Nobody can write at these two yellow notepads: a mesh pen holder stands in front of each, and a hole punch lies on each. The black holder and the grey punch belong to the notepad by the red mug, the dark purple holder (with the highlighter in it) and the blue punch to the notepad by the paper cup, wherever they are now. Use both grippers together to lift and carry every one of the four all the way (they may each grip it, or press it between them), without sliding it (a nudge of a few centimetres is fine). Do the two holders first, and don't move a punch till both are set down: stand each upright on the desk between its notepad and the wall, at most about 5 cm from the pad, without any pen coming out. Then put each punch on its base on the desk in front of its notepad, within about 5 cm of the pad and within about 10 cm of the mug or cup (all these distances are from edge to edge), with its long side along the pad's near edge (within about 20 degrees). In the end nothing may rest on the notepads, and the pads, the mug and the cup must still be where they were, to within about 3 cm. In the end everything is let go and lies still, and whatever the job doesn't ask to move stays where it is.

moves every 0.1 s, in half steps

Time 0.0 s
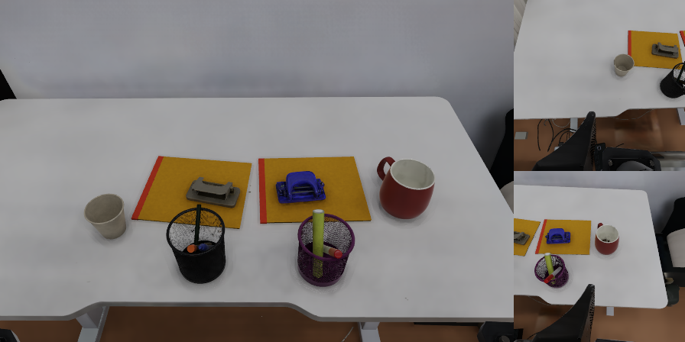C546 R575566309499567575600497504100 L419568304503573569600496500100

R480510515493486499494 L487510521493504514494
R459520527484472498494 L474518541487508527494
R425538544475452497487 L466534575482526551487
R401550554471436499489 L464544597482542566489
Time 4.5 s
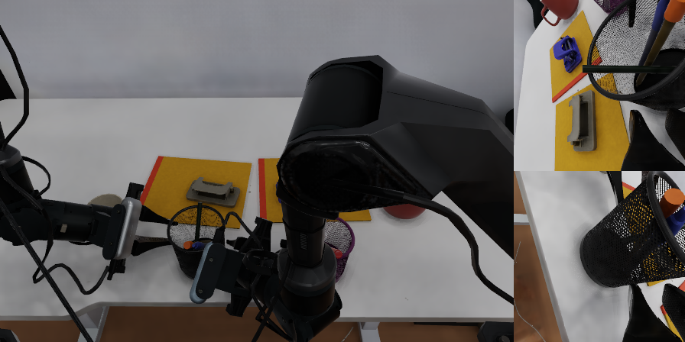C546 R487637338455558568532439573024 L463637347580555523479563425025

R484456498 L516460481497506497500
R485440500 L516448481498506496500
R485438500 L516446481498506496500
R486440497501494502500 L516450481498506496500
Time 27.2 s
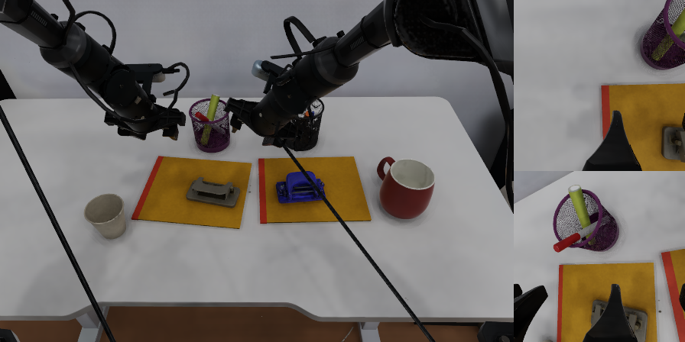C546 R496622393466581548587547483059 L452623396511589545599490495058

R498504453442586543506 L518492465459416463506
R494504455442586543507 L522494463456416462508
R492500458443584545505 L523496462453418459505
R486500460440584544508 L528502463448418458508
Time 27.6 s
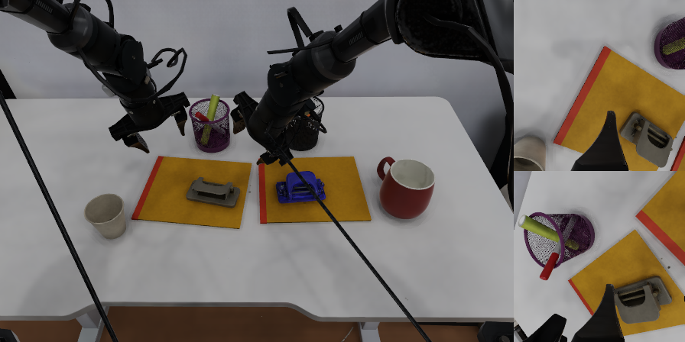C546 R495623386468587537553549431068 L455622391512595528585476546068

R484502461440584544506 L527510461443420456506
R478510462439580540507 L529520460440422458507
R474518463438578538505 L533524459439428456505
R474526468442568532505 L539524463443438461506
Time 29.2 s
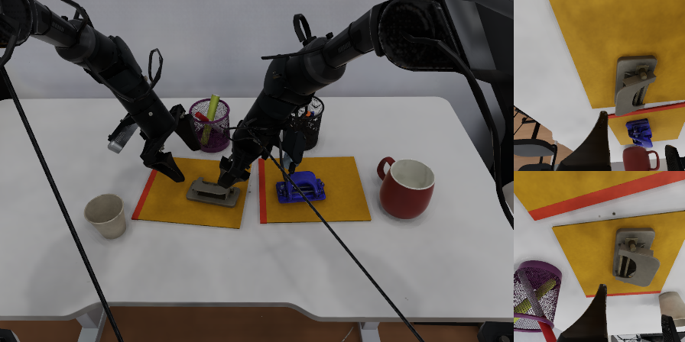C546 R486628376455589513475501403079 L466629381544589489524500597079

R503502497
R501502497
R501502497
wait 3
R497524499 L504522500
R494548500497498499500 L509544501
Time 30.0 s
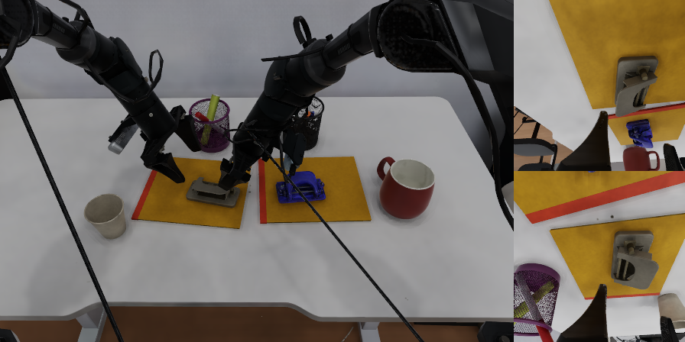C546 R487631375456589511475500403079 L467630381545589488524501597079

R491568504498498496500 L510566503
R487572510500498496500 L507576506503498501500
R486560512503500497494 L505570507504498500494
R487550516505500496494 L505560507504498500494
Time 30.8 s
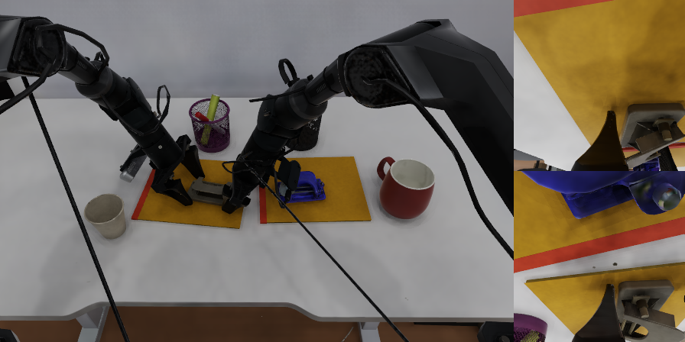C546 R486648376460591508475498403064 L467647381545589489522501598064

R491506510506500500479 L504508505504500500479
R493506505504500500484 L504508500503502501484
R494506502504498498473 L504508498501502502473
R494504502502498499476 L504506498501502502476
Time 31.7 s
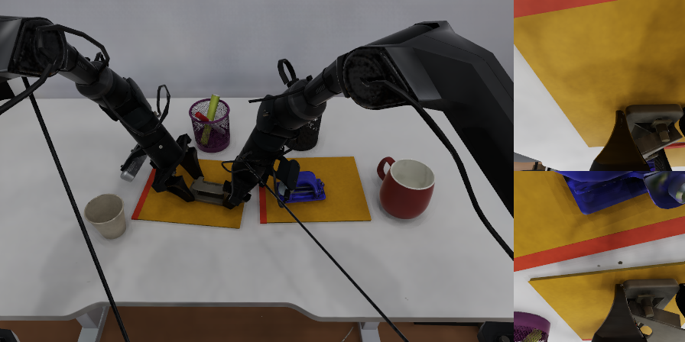C546 R486648376460591509475499403050 L467647382545589490522500598051

R496462500 L503464497
R496452500504498505490 L503454497
R493444505505498507490 L502448499
R494456507507498506490 L500458500
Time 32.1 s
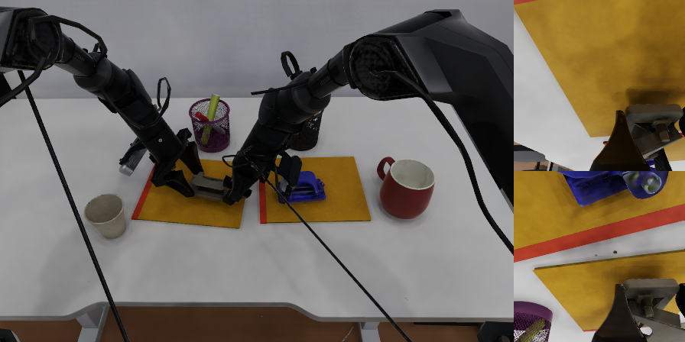C546 R486643376459591510474499403050 L468643381544589489523500597051

R494468507506496504490 L500472500
R493476505505496502490 L499482498
R493480505505496502490 L499486498
R493480505505496502490 L499486498
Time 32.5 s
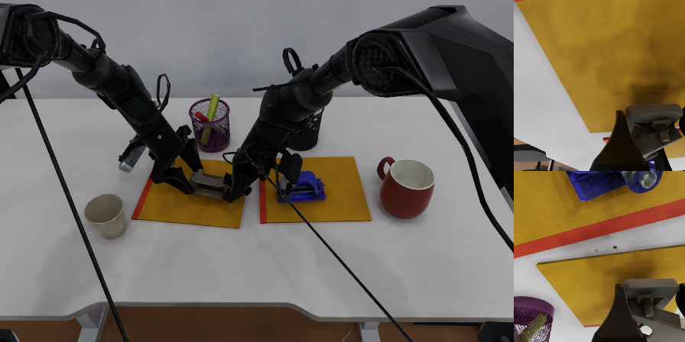C546 R486642376459590510474499404050 L468641381544589489523500597051

R493480505505496502490 L499486498
R493482505 L499488498
R493488505 L499492498
R495492504 L501496497
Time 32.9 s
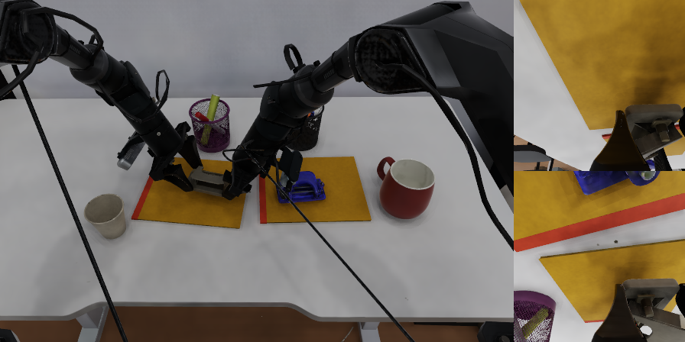C546 R486641376458590511474499403050 L467640382544589490523499597051

R494494502
R494496502
R496496502
R496496502
R496496502
R496496502
R496498502
R496498502
R496498502
R496498502
R496498502
R496498502
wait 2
R512490493499498498490 L514492492
R526480485 L528482484500498500490
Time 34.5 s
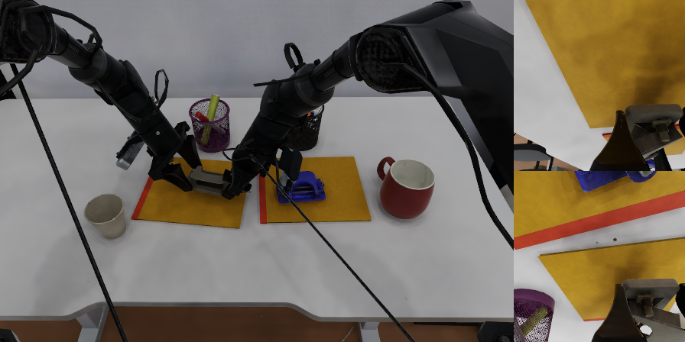C546 R487639376458590510475499403050 L468639381544589490522500597051

R555474471500496494490 L558474468
R579472461498494490490 L580470459502494499490
R601480450499492487490 L602476449502492499490
R612490446498492486490 L615484444504492498490
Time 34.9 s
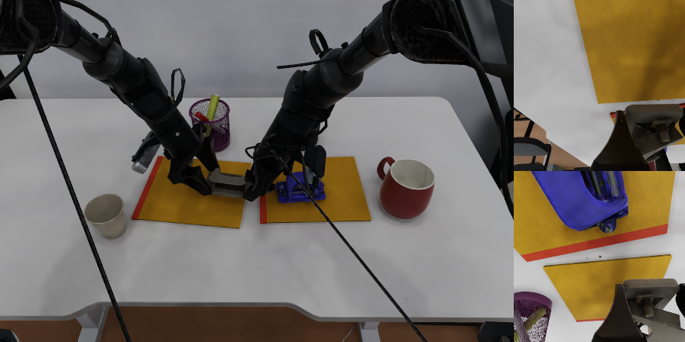C546 R499634369462592507479499402050 L480634373544589490519502598051

R621502442498494486490 L625492440504492498490
R623510441498494484490 L627498441504492498490
R623514441498496484490 L629500441506492498490
R625516440496496484490 L630498443506492498490
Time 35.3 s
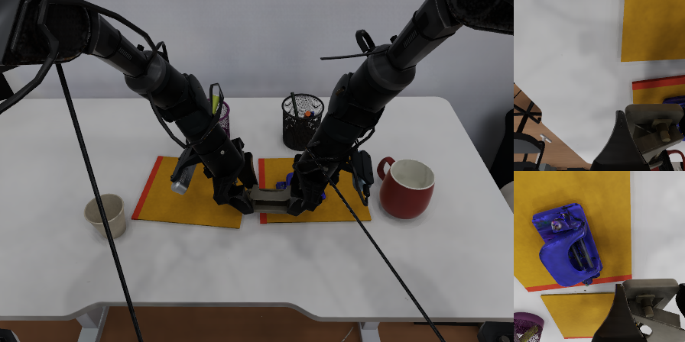C546 R518633359469595504486500401050 L499635362544589491514503599051

R626520438496498484490 L630498443506492498490
R625524436496500484490 L632500442505492496490
R618536439496502484490 L626512449507494495490
R612546446497502486490 L620522455508496494490
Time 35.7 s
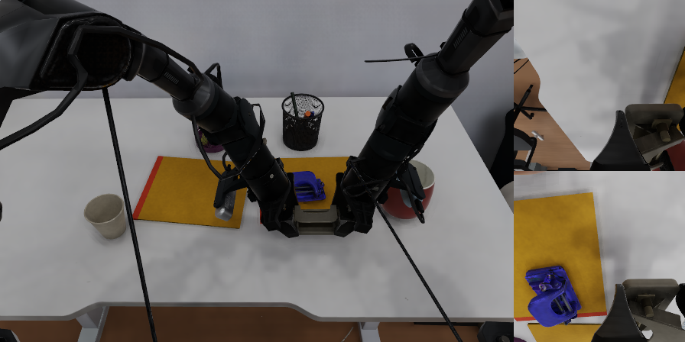C546 R536636350475597502493500400050 L517637351544590493508504600051

R580552463498506490490 L591530474508498494490
R552556474497508493490 L564534487509500496490
R528554484496510495490 L538534497507502497490
R518550486496512495490 L529530501507502495490
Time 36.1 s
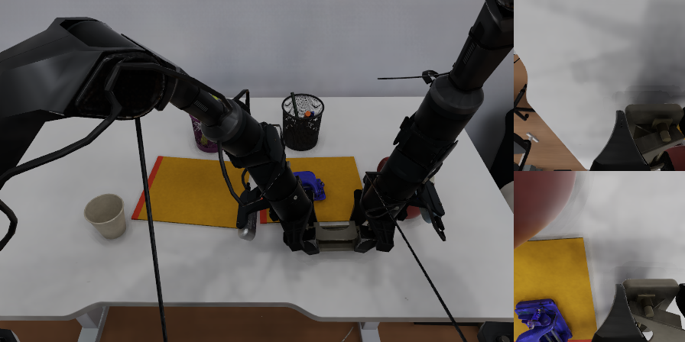C546 R543643347478597503495502400050 L524644348543590495506503600051

R514544488495512498490 L525522503507504495490
R513538488495512498490 L523518504507504495490
R513530488495512498490 L521510504507504495490
R514524492495512498490 L521504504507502495490
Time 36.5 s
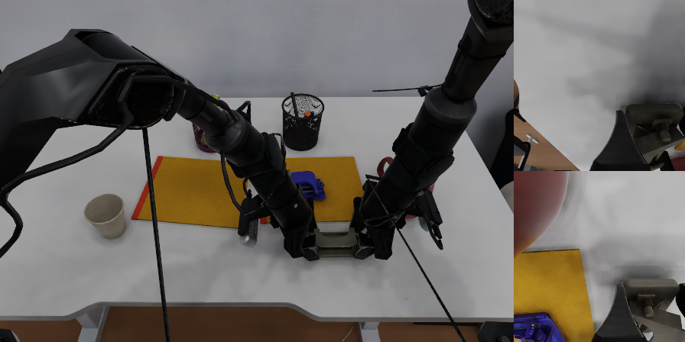C546 R544646347478597504495503400050 L524648348544590495506503600050

R511522491494512496490 L521502504507502495490
R511524489492512497490 L521504504507504495490
R511524489492512497505 L520506502505504496505
R510524487492512497500 L520506502507504495500
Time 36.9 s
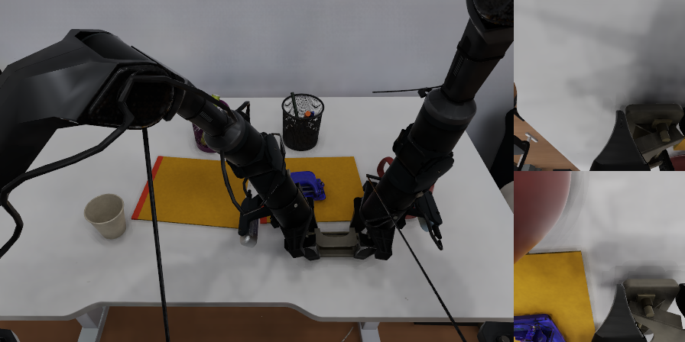C546 R544647347478598504495503400050 L524648348544590495506503600051

R510520487492512497524 L519504503507504497523
R510516487493510499524 L518502501507504497523
R513514484491514499514 L512504504506504500514
R517516478488518498500 L505506513506502500500
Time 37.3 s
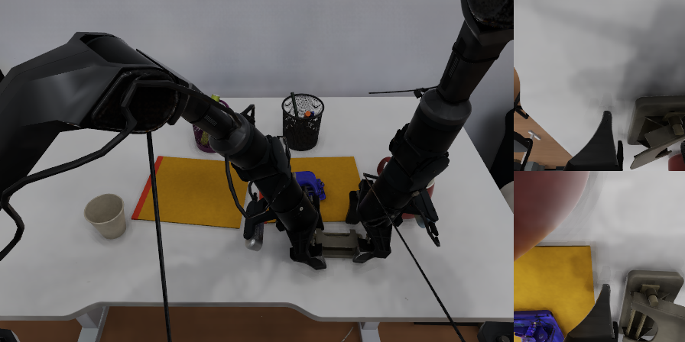C546 R543648349478597505500505400074 L527648346545589494507503600073

R516516476488520498500 L502506516506500500500
R516516476488520498500 L501506517508502499500
R518516475488520498500 L499504518508502499500
R514514477488518498500 L500504515506500500500
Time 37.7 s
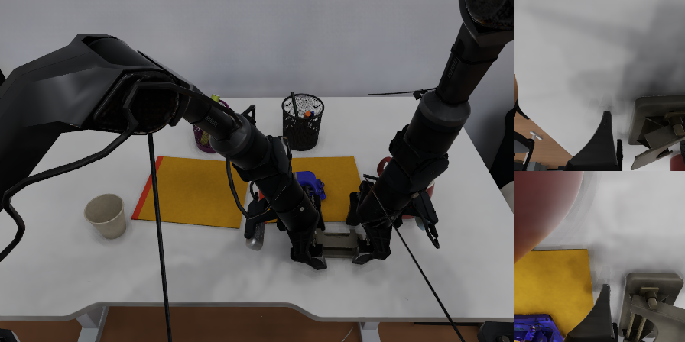C546 R544648348478598504496504400074 L527648347546589494509502600073

R512510482491514499500 L498504512
R507506486493510499500 L497502508
R505502491 L496502506
R500500496 L497502503
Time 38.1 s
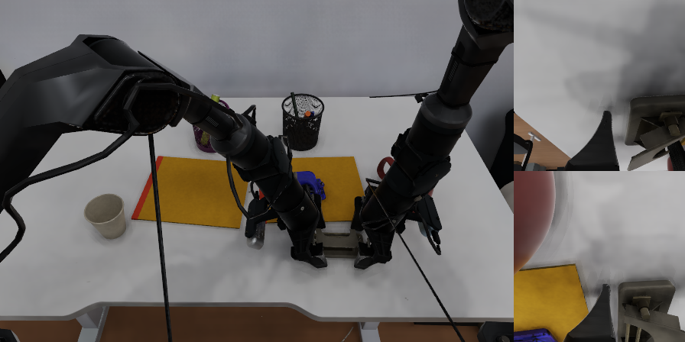C546 R545649346479598503490500401074 L528648347546589495509501600073

hold
hold
hold
R500474500505500502500 L499474498502500499500
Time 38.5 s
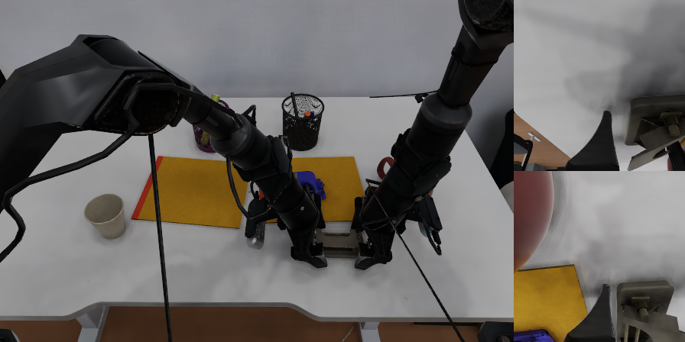C546 R545649346479598502490500400074 L527648347546589495509501600073

R500446500509502505500 L497448499503500497500
R492408516515502515500 L491410510504498494500
R484384535516506524500 L487378527505496491500
R466404570506498526500 L471396562504490494500
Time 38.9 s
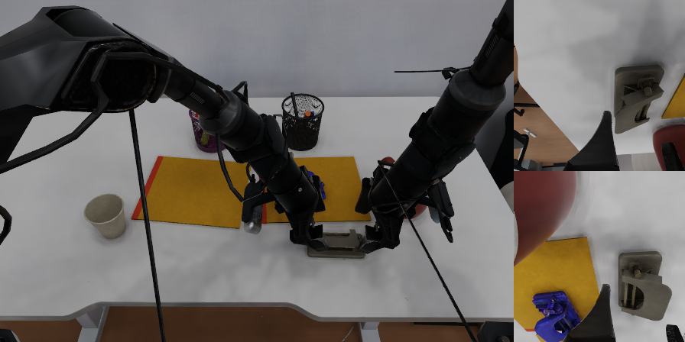C546 R544636349472596509488506401074 L526636351549587500505497600073

R451432598496490523500 L453426586499486498500
R447462614490480508506 L444462596494484502506
R450478611487474495506 L445478598493484505506
R459490595490474480500 L453484586495486504505
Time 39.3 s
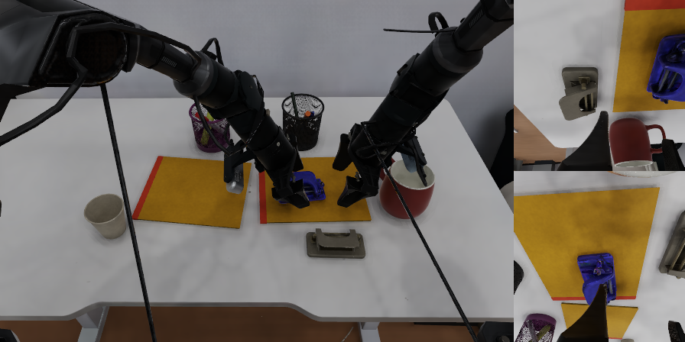C546 R536630368467594503498503400079 L518629369548587505495498600079

R463494580492476471500 L458494571496488506500
R471496562497482471500 L467496552496492506500
R476496553499488472500 L474496541495494504500
R486496529501494480500 L485494521
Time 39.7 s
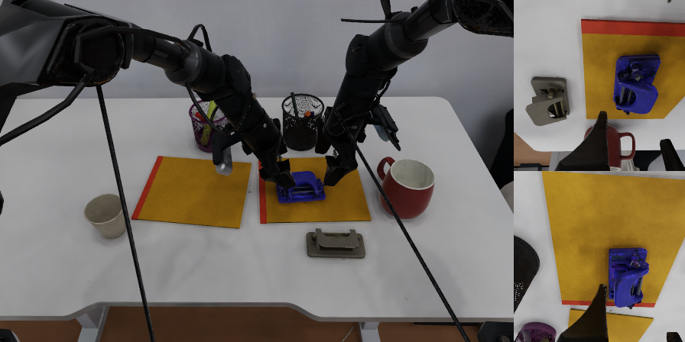C546 R531630379481598499508501400079 L512629379546588506488499599080

R491494515501498491500 L492494507
R495494504 L498494496
R494494502 L501494493
R495494504 L500494496
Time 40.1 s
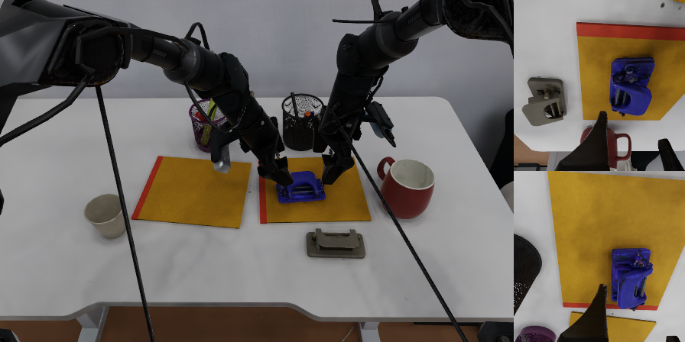C546 R531630380484599499509500400079 L512629380546589506488500599080

R495494504 L500494496
R497494503 L500494496
R497496503 L501494497
L502494499
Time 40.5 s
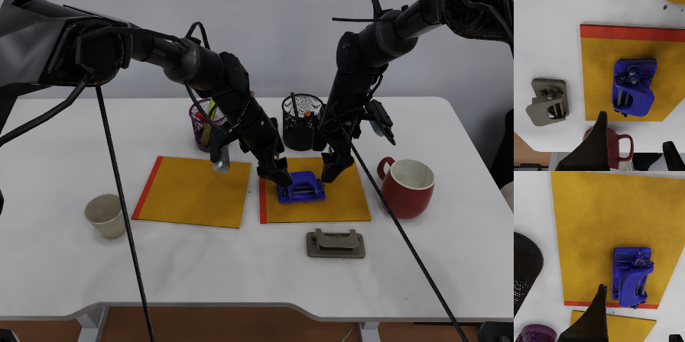C546 R530630380484599499509501400079 L511629379545589505488501599080

L503496501
L503496501
L503496501
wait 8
R496522500 L506520498
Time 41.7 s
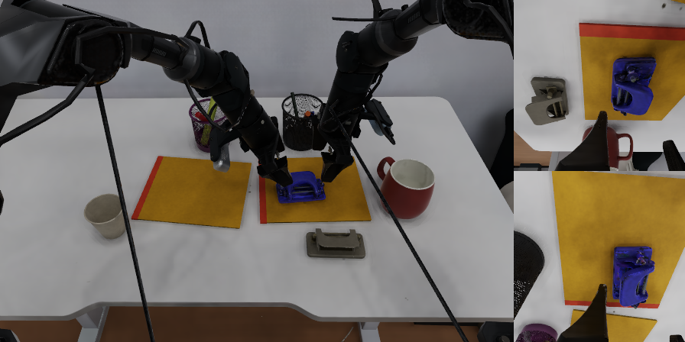C546 R530630380484599499509500400079 L512629379546589505489500599080

R491542499 L508540499500502500500
R489564500 L508564499
R488574503 L507584497
R489568509505502502495 L506582500500500500494
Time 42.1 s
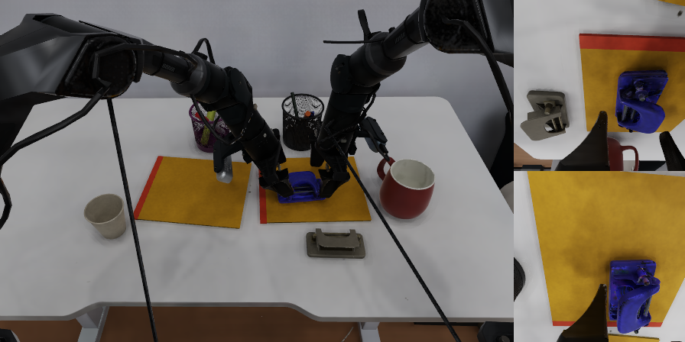C546 R530639378485599496510498400079 L512636378545589504490501599080

R489558511505502502495 L505572502502500499494
R489542511 L505554502502500499495
R489530511 L505540502
R491518510505502502488 L503528501502500499488
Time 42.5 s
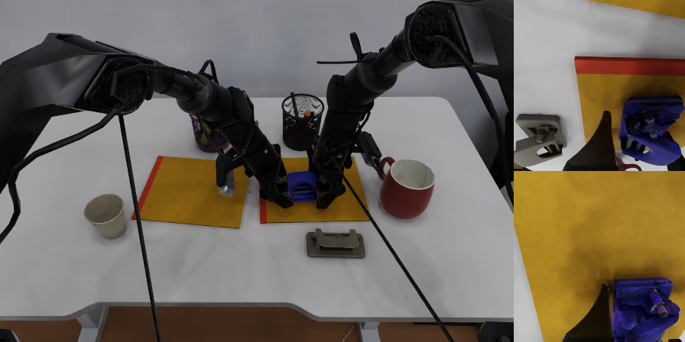C546 R530648378486599496509498400072 L513645378545589503490501600071

R491510510505502502488 L503522501502500499489
R493504509503502503479 L503518501502500499479
R494506507503502503484 L501516502500498500483
R495506504503500503473 L500514500500498500473
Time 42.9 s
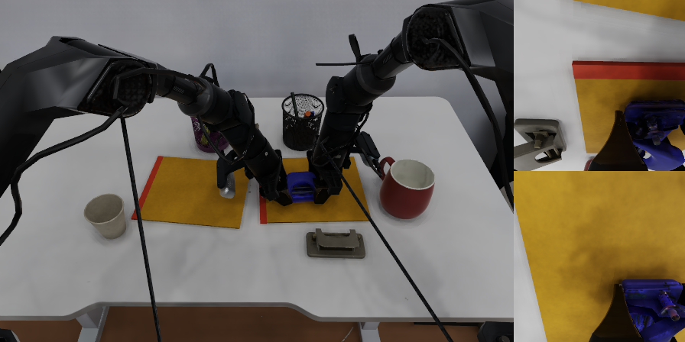C546 R529648379485599498509499400052 L513646378545589504491501600052

R494504502503500503476 L500512500500498500476
R496502502501500502460 L500510500500500500460
R496500502501500502460 L500508500500498500460
R496492502501500502460 L500500500500498500460
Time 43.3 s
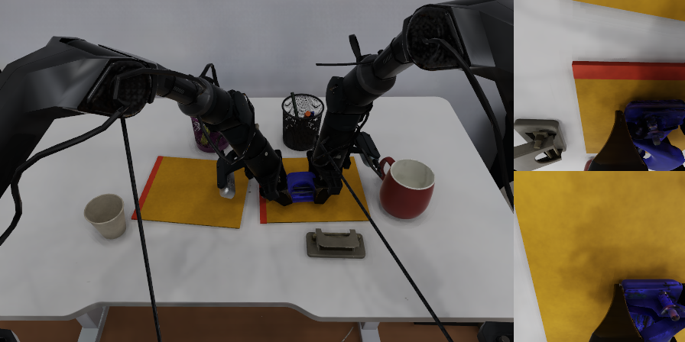C546 R529648379485599498509499400052 L513646378545589504491501600052

R496486500 L500494500
R496474500 L500482500
R496462502 L499470498
R496450502 L499458498
R496444502 L500450500
R497456499 L500462500
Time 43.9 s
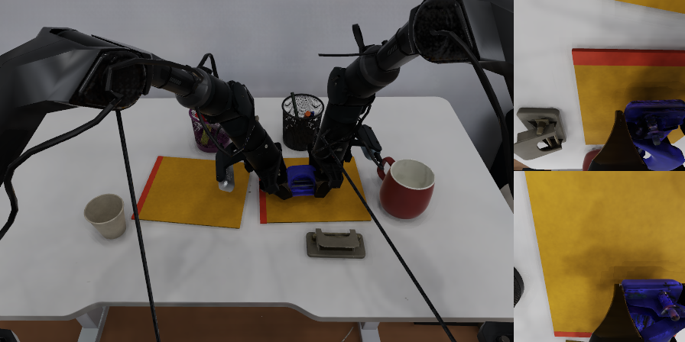C546 R529644380485599499509500400052 L513642379545589505491500600052

R497468497 L501476497
R497480497 L501488497
R497484497 L501490497
R497484497 L501490497
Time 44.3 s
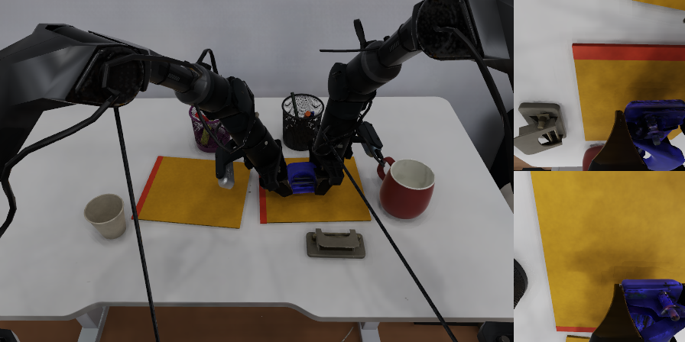C546 R529642380484599499509500400052 L513640379545589505491499600052

R497484497 L501492497
R497486497 L502494499
R497490499
R496494502
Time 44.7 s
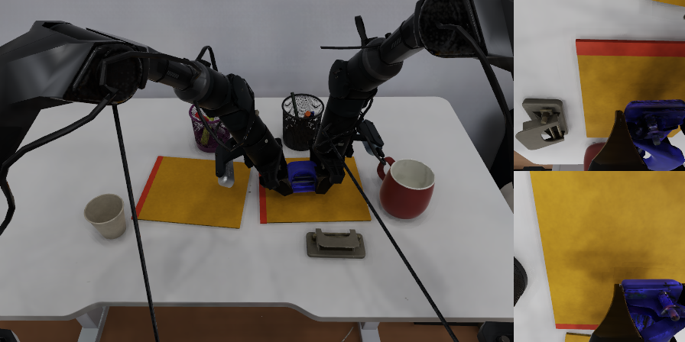C546 R529641380485599498509500400052 L513639379545589504491500600052

R496496502
R496496502
R496496502
R496496502
R496496502
R496496502
R496498502
R496498502
hold
R496498502
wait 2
R482492492502502504490 L484496492501502502490
R465486482500504506490 L467492483500504504490
R436484466500508511490 L437490467499508509490
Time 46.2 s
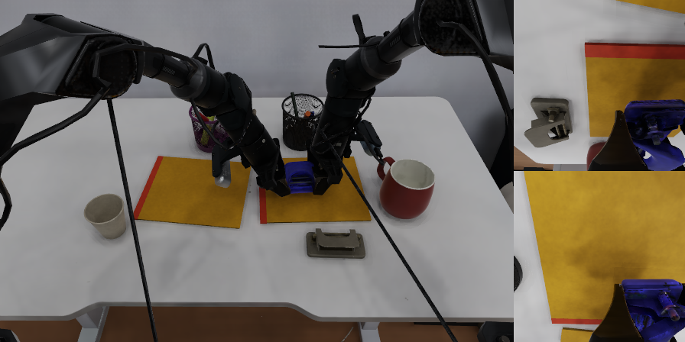C546 R527639377484599497509499400052 L510637376544590503491501600052

R414484458502510514490 L415492461501510513490
R392488447503514518490 L394500453502514516490
R381492441502516521490 L382508449503514518490
R373496442502516521490 L375514447504516520490
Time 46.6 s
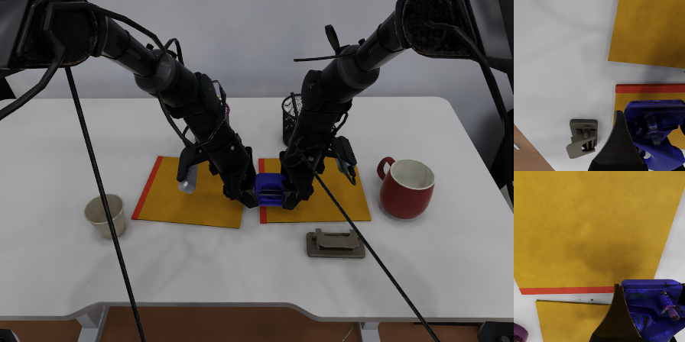C546 R511639367476597497503498400052 L494635367537593499497502600052

R369496443505516522490 L371518449504516520490
R370494445505518522490 L371518449504516520490
R370494445505518524490 L371522449506516521490
R378494450507516523490 L379526452506514519490
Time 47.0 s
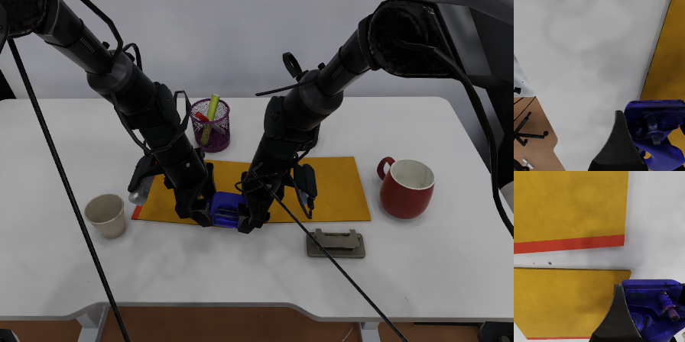C546 R494640356468595499496497400052 L478635358529596496504503600052

R386494458506516521490 L388528457506514519490
R401500469508514519490 L403536468507512517490
R412506480507512517490 L412544475506510515490
R436514496508508514490 L436554492506506510490
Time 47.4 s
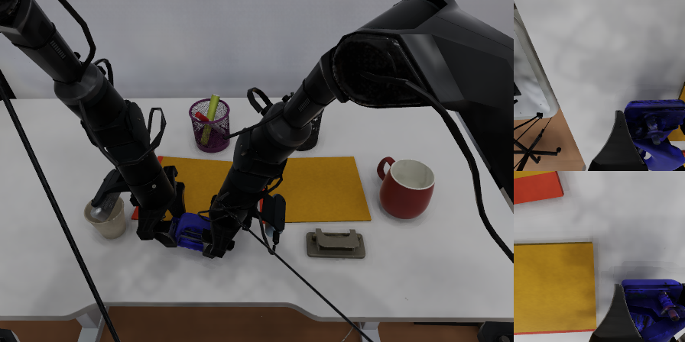C546 R478645346461592502488497401052 L462639349520598495512503599052

R455520507507504512490 L456560503507504508490
R472516516507502508490 L471556510507500506490
R478508520507500508490 L477548512506498504490
R482502518507500506490 L481536512506498504490
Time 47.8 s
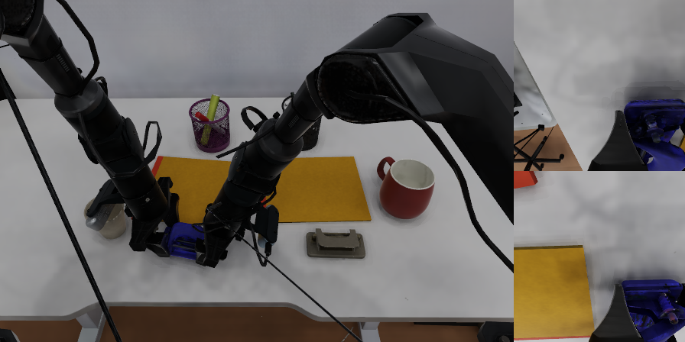C546 R475649346459591504487499401052 L459645348519598496515502599052

R483502516504500505490 L485530511503496503490
R485504515 L487526510503494503490
R486504512 L490522508503496503490
R487502512502504504522 L492516507503496503522
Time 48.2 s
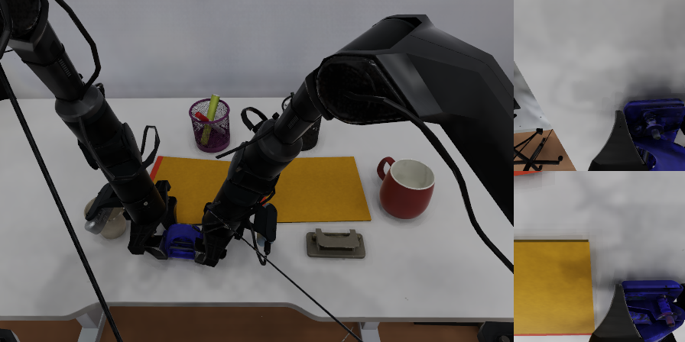C546 R474649347458591505489500401054 L458647349519598496514501599054

R489500511502504504522 L494512507503496503522
R489502511501504502518 L494510507503496501518
R510514509 L499504503
R521522509498504494500 L499500498500506500500
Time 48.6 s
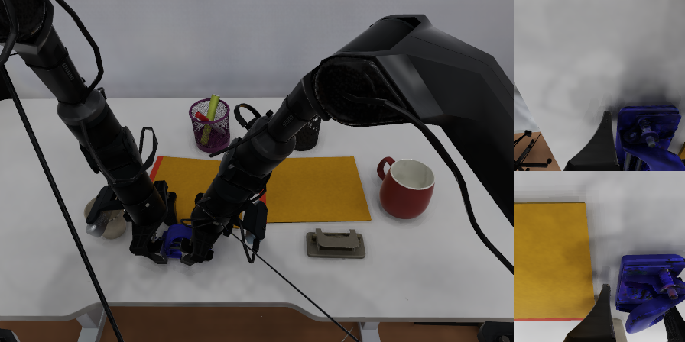C546 R470646347454589506488501401073 L457649350518598499507499600073

R525524507498502494500 L499500498500508500500
R521522504 L497500499500510500500
R519520503 L499500498500508500500
R513514501 L498500496498506501500
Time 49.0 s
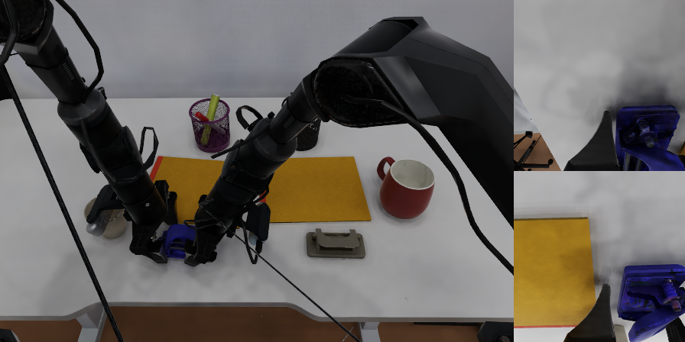C546 R471648348456589506487500401073 L457649351518598499509499600073

R509508501 L498500496
R504504500
hold
hold
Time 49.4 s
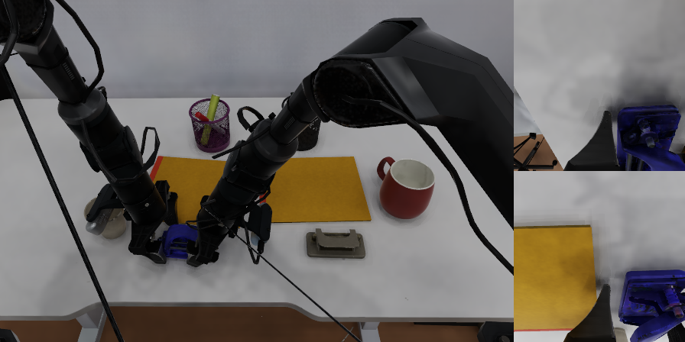C546 R472648348456590506487500401073 L457649350517598499512499599073

hold
hold
hold
R502474499 L498474501
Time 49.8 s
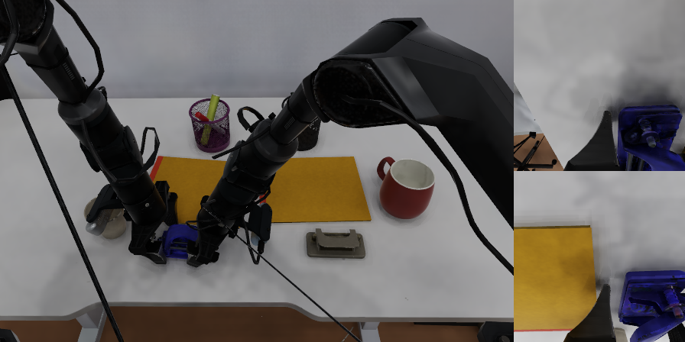C546 R472649348456590506487500401073 L457649350517598498511500599073

R501448497 L497448499
R506412500 L493414499
R505384502 L487392495
R514386503 L477396492
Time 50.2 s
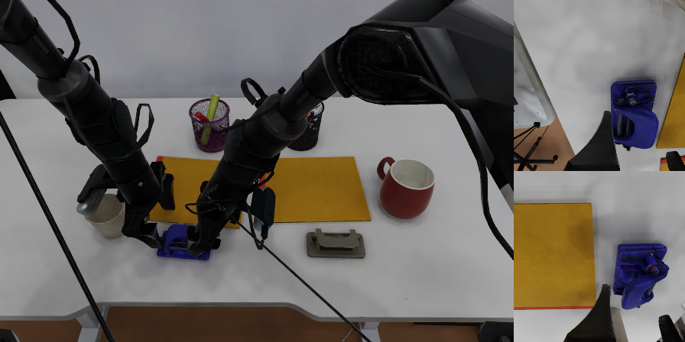C546 R474636347457590505488500401073 L457635351518598499512499599073

R522396502 L468406491
R528420499 L466426490
R530436499 L466440490
R517460499 L477466492
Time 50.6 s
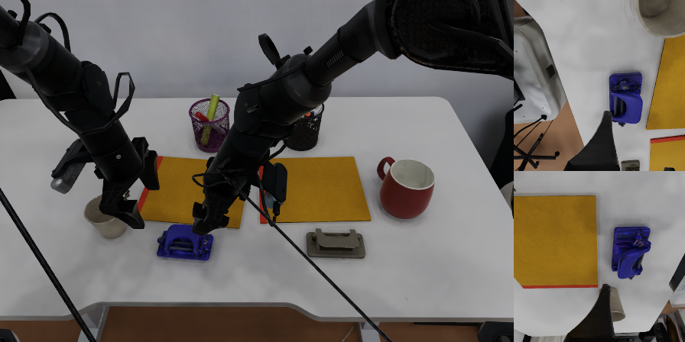C546 R478624347456590505488500401073 L453624351518598499511499599073

R506478500 L488484492
R500488500 L495494493
R498490501 L498496494
R496488502 L498496494
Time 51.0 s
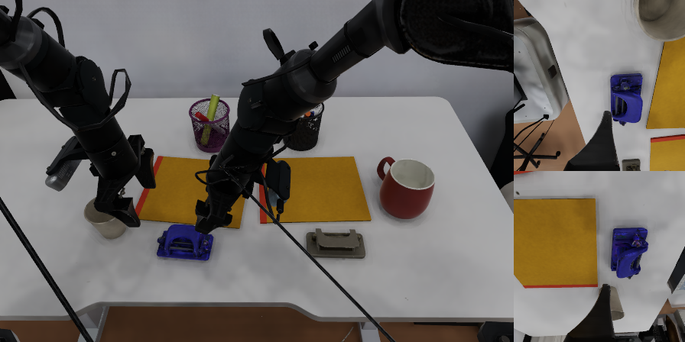C546 R479623347457590505488500401073 L452622350518598498512500599073

R496488502 L498496494
R496490502 L498496496
R498494501
hold
